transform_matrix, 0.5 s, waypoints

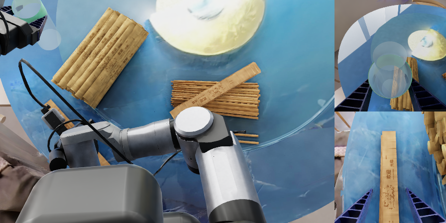R 326 143 -4, 40 31 -86, 62 -79 0, 66. L 547 159 300, 71 -42 -56, -50 -86 0, 61. Camera 96 -105 1084, 24 -2 -97, -9 -100 0
right matrix: 0.679 0.618 0.395 0.326 0.535 -0.786 0.311 0.143 0.503 0.000 -0.864 -0.004; gripper: 0.066
left matrix: 0.488 -0.504 0.713 0.547 -0.282 -0.864 -0.417 0.159 0.826 0.003 -0.564 0.300; gripper: 0.061

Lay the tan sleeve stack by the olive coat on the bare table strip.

right matrix: 0.678 0.620 0.396 0.325 0.537 -0.785 0.310 0.143 0.503 0.003 -0.865 -0.023
left matrix: 0.488 -0.502 0.714 0.547 -0.281 -0.865 -0.416 0.159 0.826 0.002 -0.563 0.300; gripper: 0.045
